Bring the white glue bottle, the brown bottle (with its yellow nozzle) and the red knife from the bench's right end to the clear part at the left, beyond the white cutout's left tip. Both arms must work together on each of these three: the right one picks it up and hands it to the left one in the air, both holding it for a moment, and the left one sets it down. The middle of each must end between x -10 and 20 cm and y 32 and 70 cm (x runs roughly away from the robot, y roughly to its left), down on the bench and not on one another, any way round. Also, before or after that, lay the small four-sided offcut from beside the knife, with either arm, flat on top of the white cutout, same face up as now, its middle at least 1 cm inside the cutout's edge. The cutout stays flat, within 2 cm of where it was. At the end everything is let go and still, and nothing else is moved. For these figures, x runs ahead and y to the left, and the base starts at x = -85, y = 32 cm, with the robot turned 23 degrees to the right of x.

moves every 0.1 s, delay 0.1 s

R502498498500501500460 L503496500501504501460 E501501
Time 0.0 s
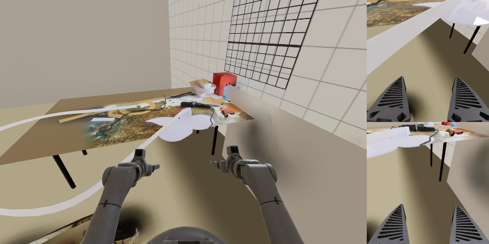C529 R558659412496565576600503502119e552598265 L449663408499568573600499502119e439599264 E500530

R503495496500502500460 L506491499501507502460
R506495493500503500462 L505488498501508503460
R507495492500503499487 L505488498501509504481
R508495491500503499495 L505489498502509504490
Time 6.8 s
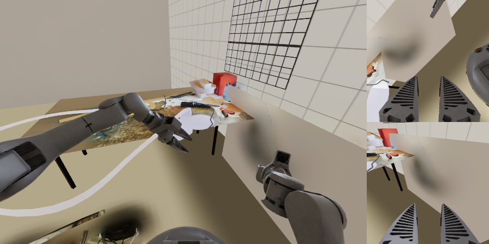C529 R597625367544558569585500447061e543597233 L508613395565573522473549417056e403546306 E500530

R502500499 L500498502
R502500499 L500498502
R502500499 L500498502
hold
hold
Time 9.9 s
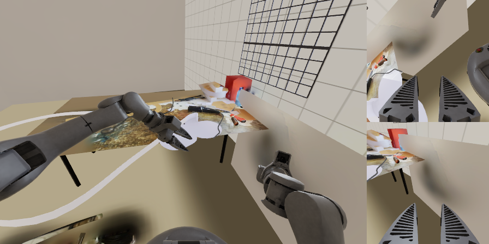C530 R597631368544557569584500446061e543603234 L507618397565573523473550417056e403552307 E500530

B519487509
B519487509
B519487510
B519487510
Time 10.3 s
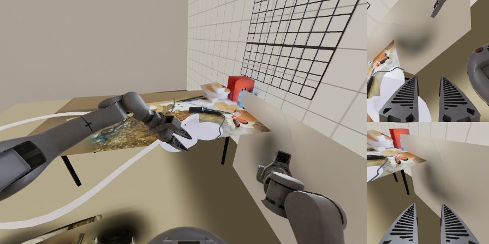C530 R597627365544557569584500446061e543599231 L508614394565573522473550417056e403548305 E500530

B520487510
B520487510
B520487510
B520487510
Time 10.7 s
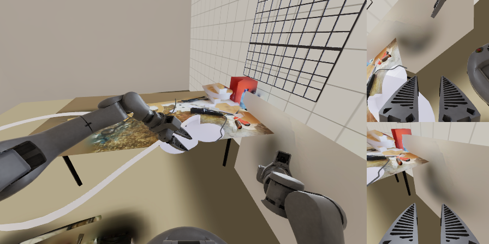C530 R596629365543557569585500447061e544601230 L506616392565573523474550417056e403550302 E500530

B520487509
B519487509
B519487510
B519487510
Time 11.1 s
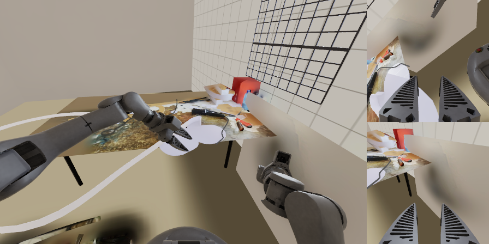C530 R597628365544557569585500447061e544600230 L508615393565573523474550417056e404549303 E500530

B519487510
B520487510
B520487509
B520487509
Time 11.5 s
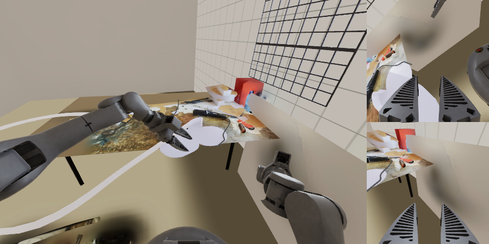C530 R598629366543557569585500447061e545601231 L508616394565573523474550417056e405550303 E500530

B520487510
B519486510
B519486510
B519486509
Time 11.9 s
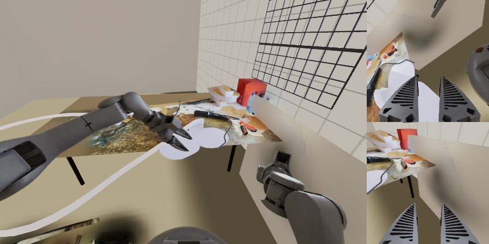C530 R598629363544557569584500446061e544601229 L509616392565573523473550417056e405550302 E500530

B519487510
B520487510
B520487510
B520487509
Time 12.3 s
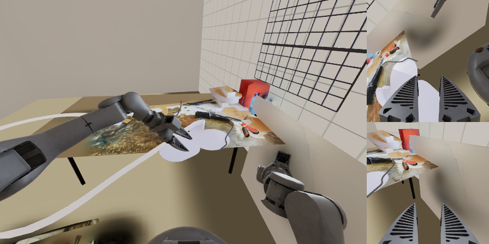C530 R601628364544557569584500446061e547601229 L512615392565573523474550417056e407549302 E500530

B520487509
B519487510
B519487510
B519487510
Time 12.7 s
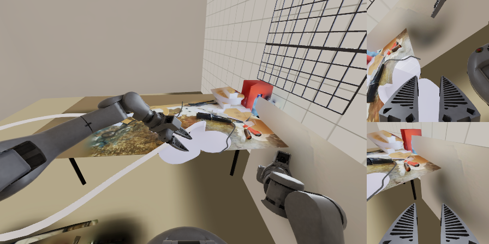C531 R593629366545557569584500445061e538601233 L505616396565573522472550418056e399550308 E500530

B519486510
B519486509
B519486509
B519487510
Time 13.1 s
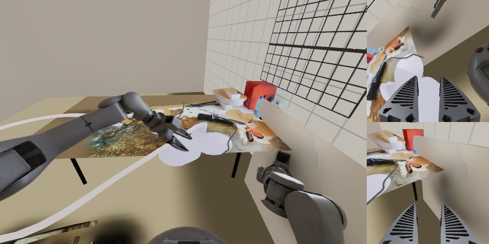C531 R599631366544557569584500446061e545603232 L510618394565573523473550417056e405552305 E500530

B519487510
B519487510
B519487510
B519486509
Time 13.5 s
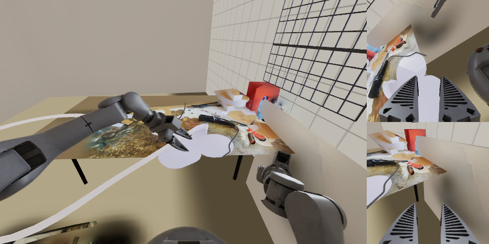C530 R597626366543557569585500447061e544598231 L507613394565573523474550417056e404547303 E500530

B520486509
B520486510
B520487510
B519487510
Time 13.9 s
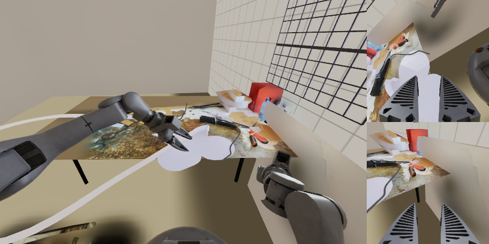C530 R598628365544557569584500446061e544600232 L509614395565573522473550417056e404548305 E500530

B519487510
B519487510
B519487509
B519486510
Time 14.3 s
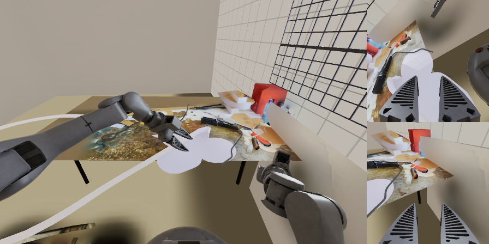C530 R592631362544557569584500446061e537603228 L503618391565573522473550417056e398551302 E500530

B519486510
B519486510
B519486509
B519487509
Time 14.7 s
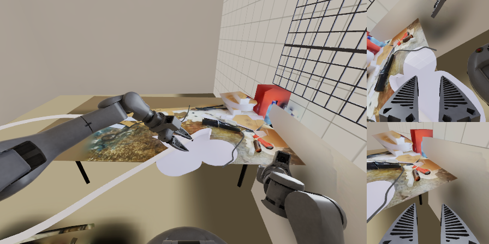C531 R594629367544557569584500446061e541601233 L505615396565573523473550417056e401549307 E500530

B519487510
B519487510
B519487510
B519486509
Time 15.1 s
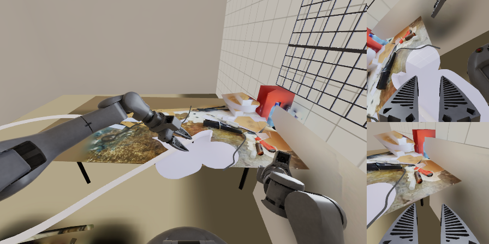C530 R596629364544557569584500446061e542601230 L507616393565573522473550417056e403550304 E500530

B519486509
B519486510
B519486510
B519487510
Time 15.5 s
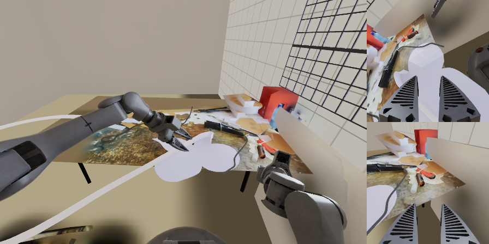C530 R597626364544557569584500446061e543598230 L508613393565573522473550417056e403547304 E500530

B519487510
B519487510
B519487509
B519486509
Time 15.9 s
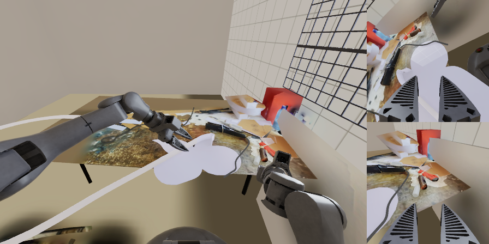C530 R596629365544557569584500446061e543602230 L507616393565573523474550417056e402550303 E500530

B519486509
B519486510
B519486510
B519486510
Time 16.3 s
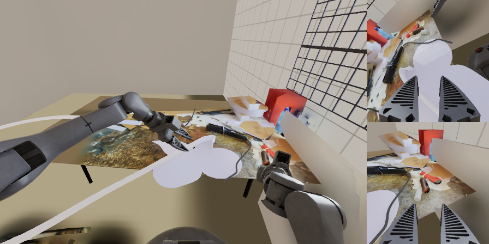C530 R595627363544557569584500446061e541599229 L506614392565573522473550417056e401548303 E500530

B519487510
B519487510
B518487510
B518486510
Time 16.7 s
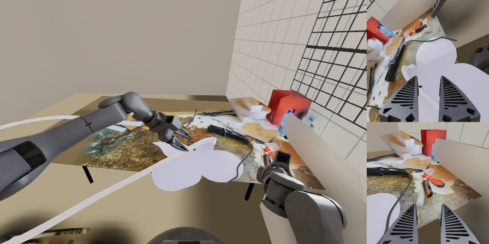C530 R595628365544557569584500446061e542600231 L506614394565573523474550417056e401548304 E500530

B518486509
B519486509
B519486509
B515489507
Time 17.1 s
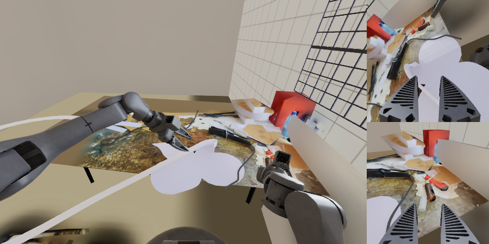C531 R598630365544557569584500446061e544602231 L509617394565573523473550417056e404551304 E500530

B510492504
B506494502
B503496501
hold
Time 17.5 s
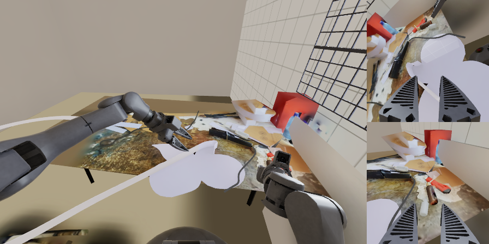C530 R597627366544557569584500446061e543599232 L508614395565573522473550417056e403548305 E500530

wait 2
R500503502
R499506503
R498509506500499500500
R496511508
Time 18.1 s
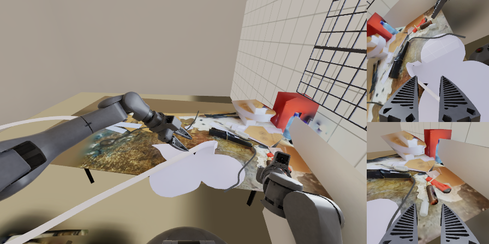C530 R597628366544558569584500446061e543599232 L508614395565573522473550417056e403548305 E500530

R497510506500498499500
R497510507
R498512507
R498511507
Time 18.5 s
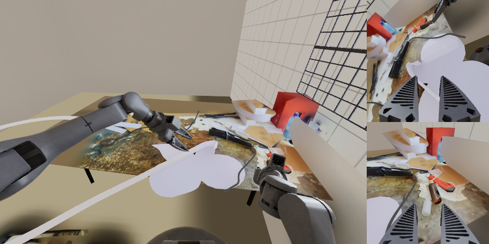C530 R596633369543557570585500447061e545599231 L508614395565573522473550417056e403548305 E500530

R499511507
R500511508
R500509507500499500500
R501509507
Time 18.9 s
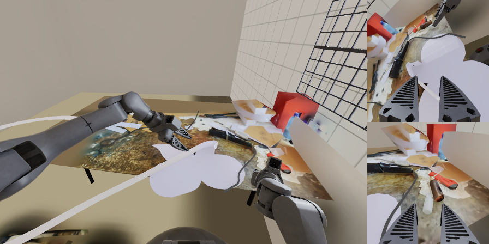C530 R596638370543558569585499448061e546600231 L508614395565573522473550417056e403548305 E500530

R503511508
R504507506
R505505504e508502501
R505506505e509502500
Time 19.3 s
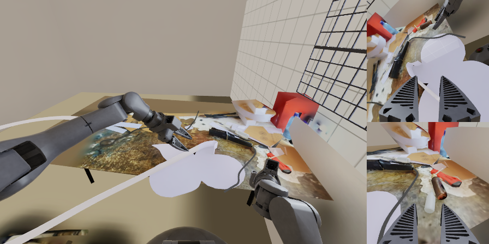C530 R595642372542558570586500448061e547600232 L508614395565573522473550417056e403548305 E500530

R504505504
R503503503
R502501503501500500484
R501499502501500500484
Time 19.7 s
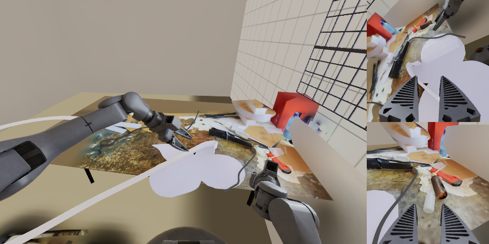C530 R597644373543558570585499448056e549601232 L508614395565573522473550417056e403548305 E500530

R501499501500500500493
hold
hold
hold
R500500501500500500460
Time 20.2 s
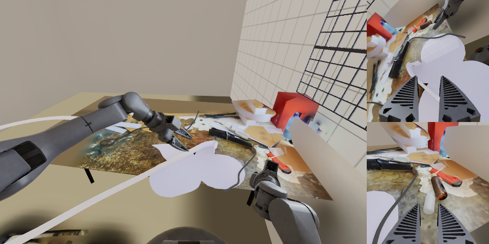C530 R597644373543557570585499448043e549601232 L508614395565573522473550417056e403548305 E500530

R500500501500500500460
R500500501500500500476
R500500500500500500478
R500501500500500500478
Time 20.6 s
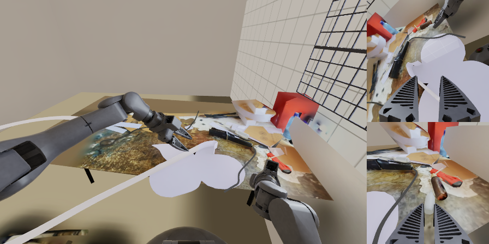C530 R597644373543557570585499448023e549601232 L508614395565573522473550417056e403548305 E500530

R500501500500500500478
R500494500
R500488500
R501485500
R500485501
R500484501
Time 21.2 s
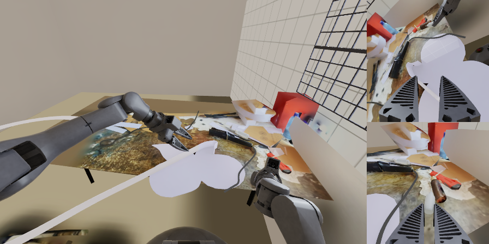C530 R597640373543557570586499448023e549601233 L508614395565573522473550417056e403548305 E500530

R500484501
R500488500
R500488500
R500486500
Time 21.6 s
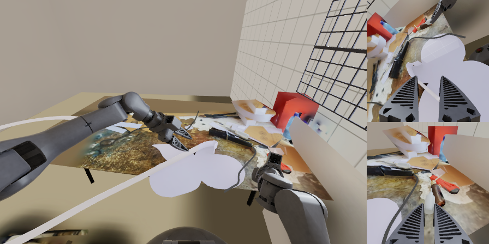C530 R597635373543557570586499448023e548601235 L508614395565573522473550417056e403548305 E500530

R500490501
R500496501
hold
hold
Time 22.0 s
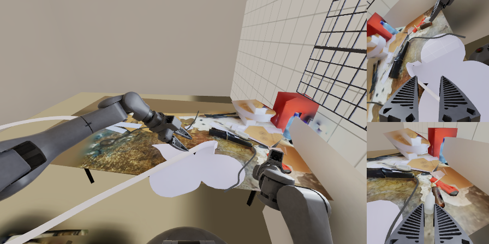C530 R597632374543557570586499448023e547601237 L508614395565573522473550417056e403548305 E500530

R499499503501499500490e501500501
R494497511502498501490e503501503
R490494522504496501490e506502506
R483489534507493501490e508503508
R475484544510490501490e510503510
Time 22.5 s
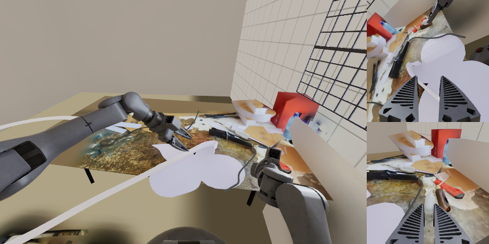C530 R594631379539555574588503452023e549601239 L508614395565573522473550417056e403548305 E500530

R469479550512488500490e513503512
R464474554513486500490e515503515
R460470556514483499490e518503518
R455466556516481497490e519502520
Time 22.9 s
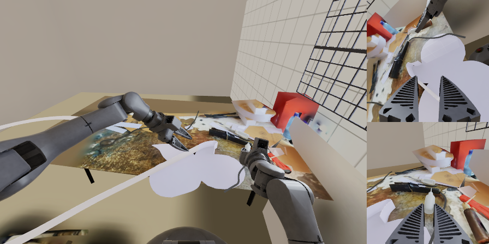C530 R580623399523543588595510470023e554603244 L508614395565573522473550417056e403548305 E500530

R450463553516480496490e521502521
R446462547516478495490e522500524
R444461540516476493490e523499525
R442465531515475491490e524497525
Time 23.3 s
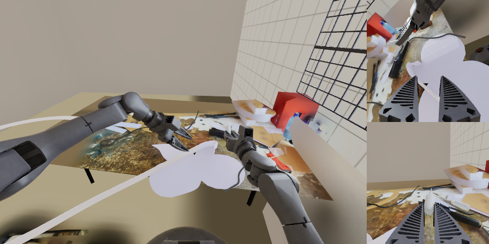C530 R559609419496522598600509503023e562603252 L508614395565573522473550417056e403548305 E500530

R442470521515474489490e525496526
R444478510514473487490e525494525
R448487500512473486490e525493525
R453496491510473484490e524491524
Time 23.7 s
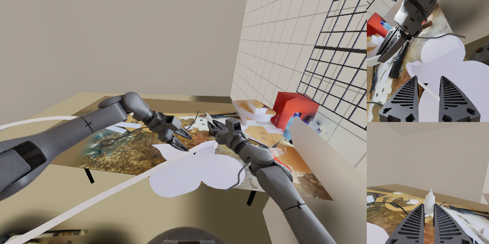C530 R535599426461506592591491540023e572601262 L508614395565573522473550417056e403548305 E500530

R460506483509474483490e524490523
R469516476508475482490e523489522
R480524472506476481490e522488520
R489530469504477481490e520487519
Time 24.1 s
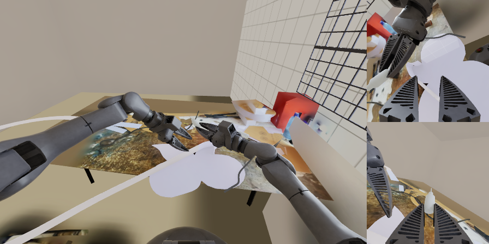C530 R519603418432510572566466567023e581597270 L508614395565573522473550417056e403548305 E500530

R498533468503479482490e519487518
R506534469501481483490e517488515
R511533471500484484490e515489513
R514529474500487486490e513491510
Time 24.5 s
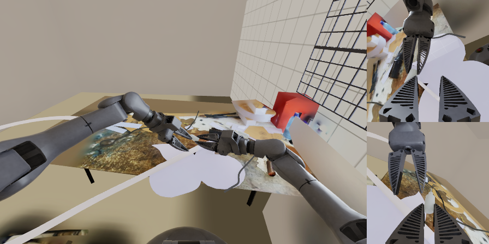C530 R518616405418527551535452581023e588593277 L508614395565573522473550417056e403548305 E500530

R514526478500489489490e510492507
R512520483500492492490e507494506
R508513489500495494490e504496503
R502507494500497497490e502498501
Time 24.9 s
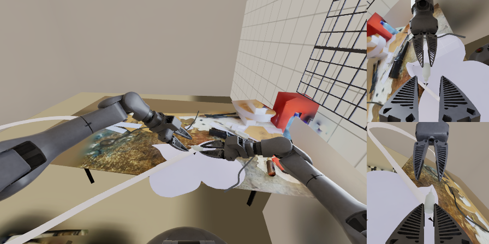C530 R523624398417538540518449584023e591590280 L508614395565573522473550417056e403548305 E500530

R500504497
R499503497
R498502497
R498502497
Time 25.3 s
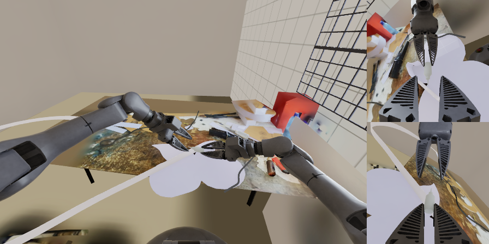C530 R524625397417539539516449585023e592590280 L508614395565573522473550417056e403548305 E500530

R498503497
R499502498
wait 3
R498499499 L500501500
R496497499 L501502501
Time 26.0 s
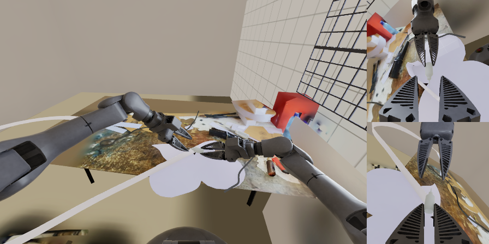C530 R524625397416539538515449585023e592590280 L508614395565573522473550417056e403548305 E500530

R493495499 L502504502500499500500
R491495498 L503506503
R494498499 L502506502
R495498500 L502506502e501495503
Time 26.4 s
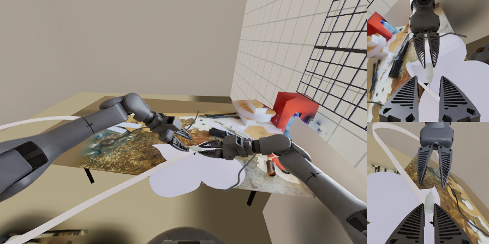C530 R520622396416539538514448585023e592590280 L508615395565573523474550417056e404548306 E500530

R493497500e507499496 L503506503500499500500e501495503
R494498499e507499496 L501500505
R497496501 L501502503
R495493501 L501504503
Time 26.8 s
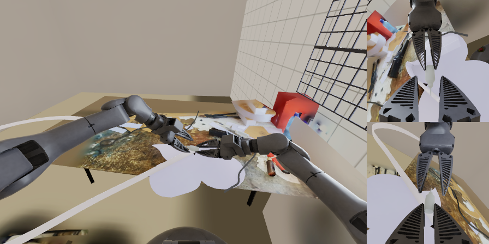C530 R517621395416539538514449585023e593590279 L509617396565573523474550417056e404547307 E500530

R496496501 L502503503
R498499501 L502501502
R498500501 L502501501
L501501501501500500460
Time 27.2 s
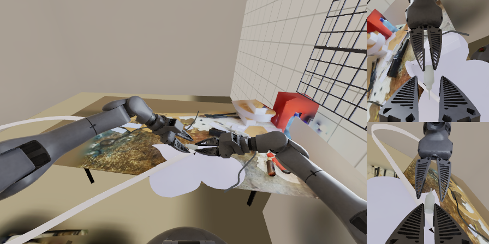C530 R516619395416539538514448585023e593590279 L509618397565573523475549417056e405547307 E500530

L501500501501500500460
R501502500 L501500500500500500465
R501502500 L500500500500500500477
R501502500 L500500500500500500477
